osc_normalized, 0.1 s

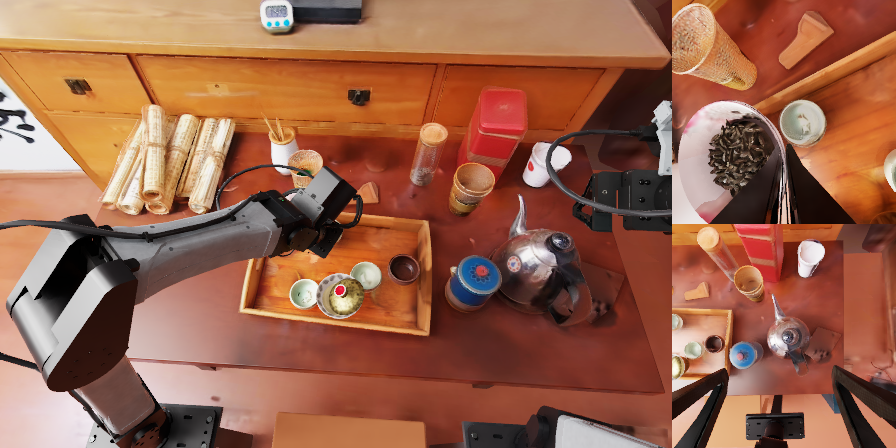R 268 -349 312, 47 0 -88, -1 -100 -1, 98. L 362 65 87, 55 -2 -83, -44 -86 -26, 6. Camera -17 -1 709, 53 4 -85, 5 -100 -1

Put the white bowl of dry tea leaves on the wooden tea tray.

[0.000, 0.000, 0.000, 0.000, 0.000, 0.000, -1.00, 0.002, -0.001, -0.012, 0.000, 0.000, 0.000, 1.00]
